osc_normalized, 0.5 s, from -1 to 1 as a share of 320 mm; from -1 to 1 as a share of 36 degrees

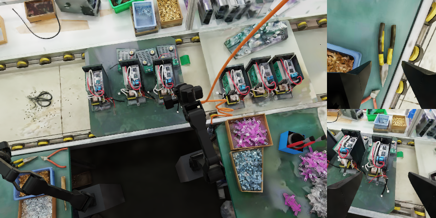R 350 -305 353, 75 -1 -66, 1 -100 2, 86. L 313 631 161, -3 17 -99, 99 15 0, 58. Camera -48 -95 1468, 29 -9 -95, -31 -95 0

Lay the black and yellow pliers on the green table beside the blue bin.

[0.000, 0.000, 0.000, 0.000, 0.000, 0.000, -1.00, -0.001, -0.001, 0.004, 0.000, 0.000, 0.000, -0.34]
